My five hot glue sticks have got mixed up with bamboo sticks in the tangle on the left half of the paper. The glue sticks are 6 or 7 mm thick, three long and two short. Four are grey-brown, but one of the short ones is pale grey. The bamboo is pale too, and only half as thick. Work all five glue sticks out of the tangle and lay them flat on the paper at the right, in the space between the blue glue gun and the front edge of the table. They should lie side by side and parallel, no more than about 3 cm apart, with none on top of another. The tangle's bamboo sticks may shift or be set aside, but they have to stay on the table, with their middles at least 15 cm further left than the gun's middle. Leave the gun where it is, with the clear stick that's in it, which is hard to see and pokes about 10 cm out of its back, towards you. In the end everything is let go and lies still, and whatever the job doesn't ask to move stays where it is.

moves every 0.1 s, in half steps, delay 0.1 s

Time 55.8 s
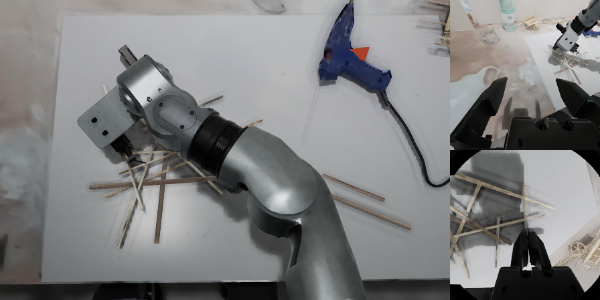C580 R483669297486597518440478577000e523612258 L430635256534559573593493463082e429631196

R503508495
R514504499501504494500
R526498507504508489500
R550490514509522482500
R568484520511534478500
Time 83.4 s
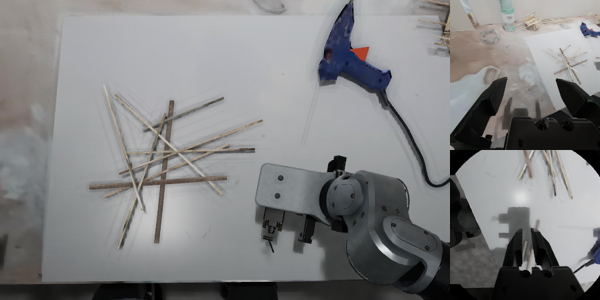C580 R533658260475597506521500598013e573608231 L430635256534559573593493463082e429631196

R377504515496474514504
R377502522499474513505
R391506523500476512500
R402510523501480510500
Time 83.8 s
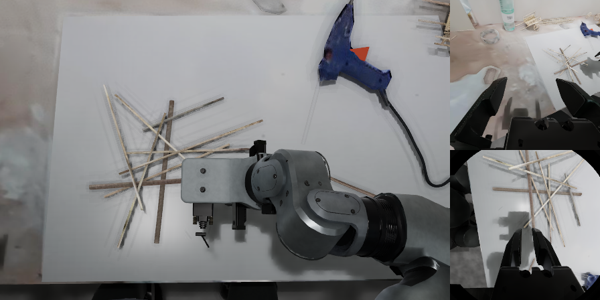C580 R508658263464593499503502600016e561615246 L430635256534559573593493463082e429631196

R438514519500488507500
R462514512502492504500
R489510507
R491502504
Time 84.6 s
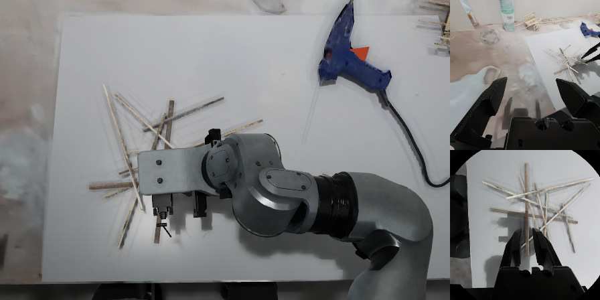C580 R498660266460592496495502600017e552618251 L430635256534559573593493463082e429631196

hold
hold
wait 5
R500506500
R500512500
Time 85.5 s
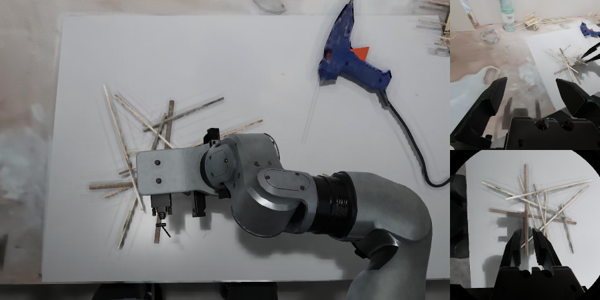C580 R497660266461592497495501600017e552618251 L430635256534559573593493463082e429631196

R500526500
R502536501
R500540500
R500538500
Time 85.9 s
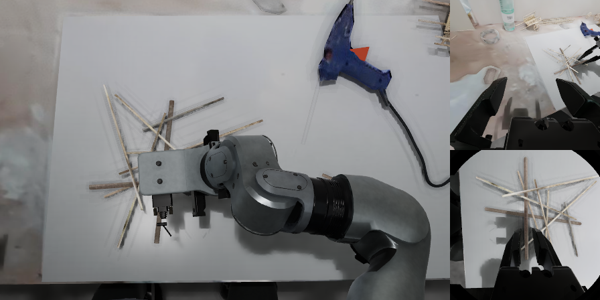C580 R498664266461592497495501600017e552619250 L430635256534559573593493463082e429631196

R498528499
R500518500
R499510497
R501506498
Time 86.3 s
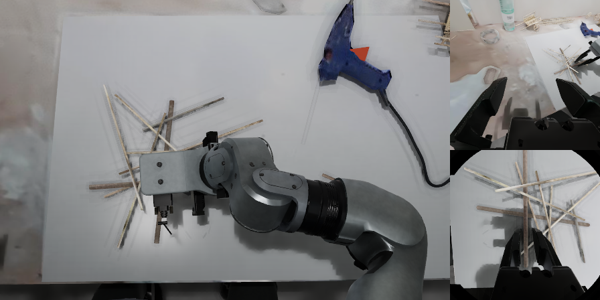C580 R497669266461592498495500600017e552621249 L430635256534559573593493463082e429631196

R499504497497500501483
R499502497497500501483
R500502496497500501493
R500500496499500502495
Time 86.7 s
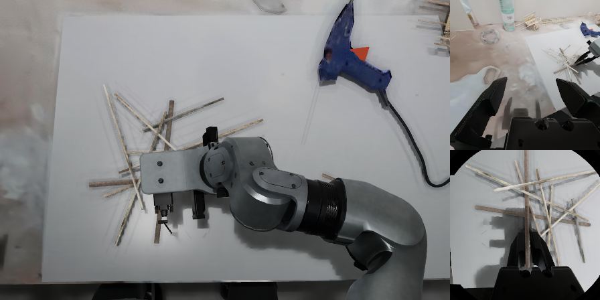C580 R497669267461592498495500600006e552622248 L430635256534559573593493463082e429631196

R500500496499500502495
R500500496500500500495
R502490497500500493495
R505480499499500486495
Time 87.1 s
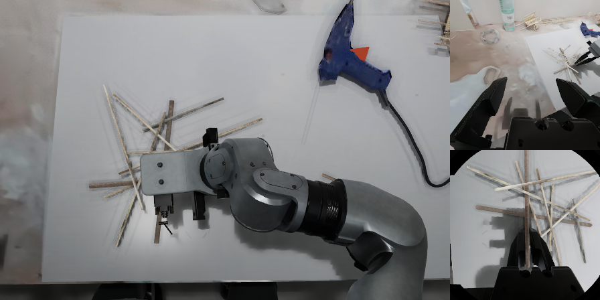C580 R497669266461592498495500600006e551621249 L430635256534559573593493463082e429631196

R514462497500500469495
R524450491496502456495
R543448486497506447495
R560454482495512446495
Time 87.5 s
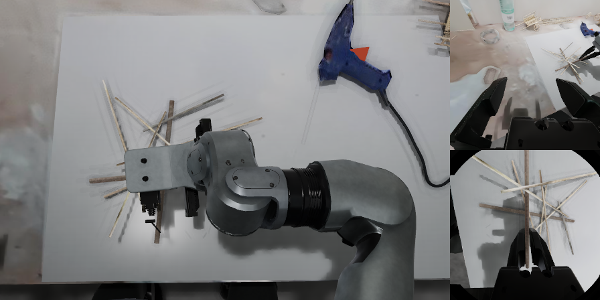C580 R498660268477597502493497600006e546613255 L430635256534559573593493463082e429631196

R580474471490518459495
R590488459485520475495
R589500460488522500495
R577504469494516517495
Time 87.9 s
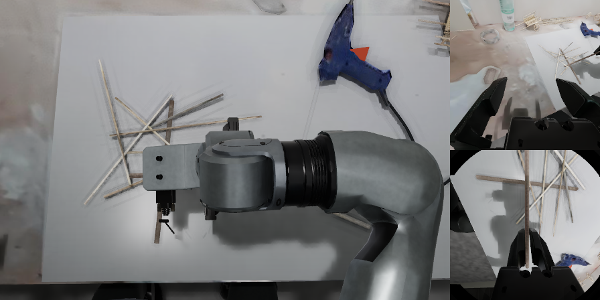C580 R512655267499600502503498600006e546597259 L430635256534559573593493463082e429631196

R549504476498510527495e595476447
R524500487501504526495e569470451
R504504486497500517495
R499504490498500508495
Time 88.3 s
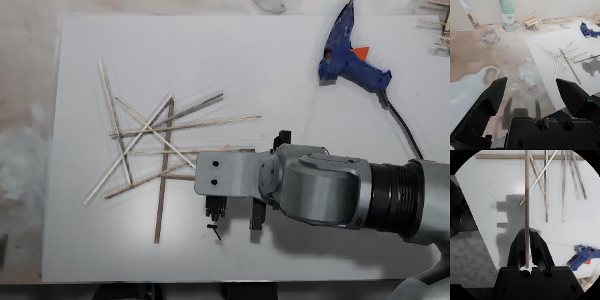C580 R522655264487599502511499599006e561594251 L430635256534559573593493463082e429631196

R497504493
R500502496
R500502496
R500502496
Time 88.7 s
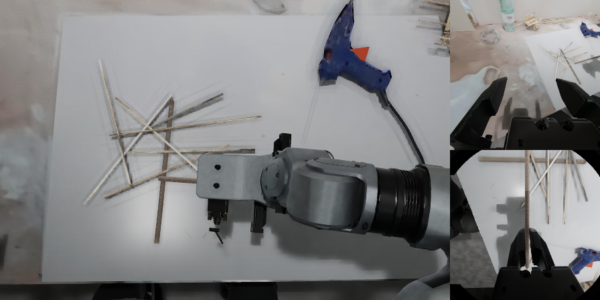C580 R521655263485599502510499599005e562594250 L430635256534559573593493463082e429631196

R502502497
R502502497
R502502497
R502500497
R502500497
R502502497
R502502497
R521502489498506503495
R537504480498508508495
R577510465501516517495
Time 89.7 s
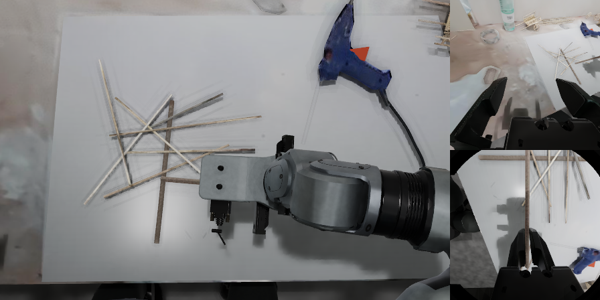C580 R523656262484599502512500599005e564593246 L430635256534559573593493463082e429631196

R600518450504518524495
R624524441509522528495
R616526439510516534495
R608528444510514534495
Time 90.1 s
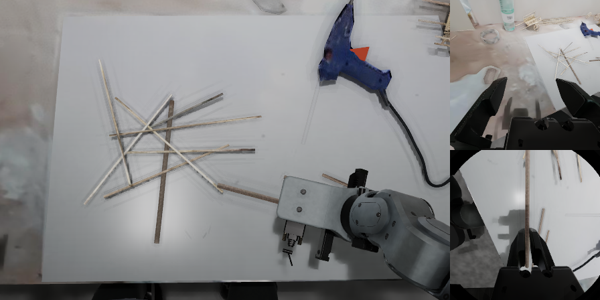C580 R544659254473596509529500596006e576586223 L430635256534559573593493463082e429631196

R604528448509514531495
R579532459505514522495
R562536470503514514495
R532536482500508507495
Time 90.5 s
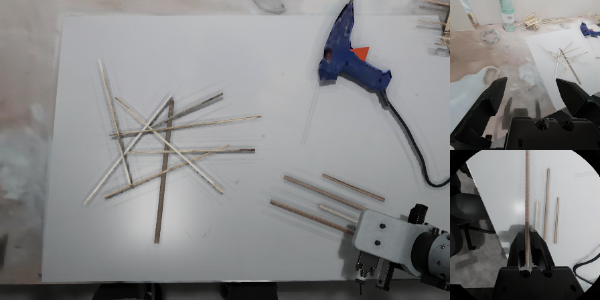C580 R560665246459590516536500593006e576583215 L430635256534559573593493463082e429631196

R524536487499506502495
R516526489497506498495
R514518488497506498495
R514510488498506496495
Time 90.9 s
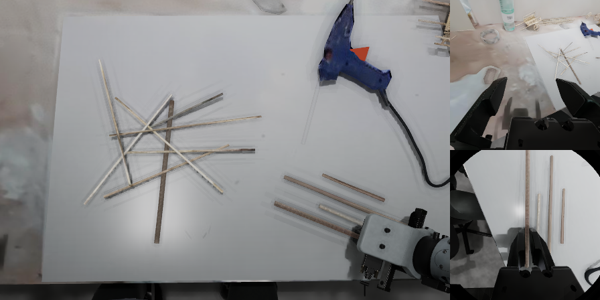C580 R561670246456588518537500593006e577587217 L430635256534559573593493463082e429631196

R513508487495504497495
R511504486495504497495
R511504486495504497495
R513504487495504497495
